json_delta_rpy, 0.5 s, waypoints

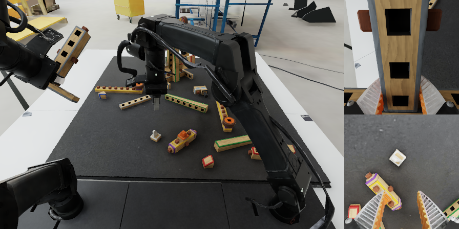R 301 68 177, 3 3 -100, 99 13 3, 38. L 209 318 322, 72 3 -70, -32 -88 -36, 31. Camera -218 11 557, 77 0 -64, 1 -100 1

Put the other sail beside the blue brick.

{"right": {"position": {"x": 8.3, "y": -0.9, "z": -52.7}, "rotation": {"roll": 9.0, "pitch": 5.6, "yaw": 38.6}}, "left": {"position": {"x": 0.0, "y": 0.2, "z": -0.1}, "grip": 0.22}}
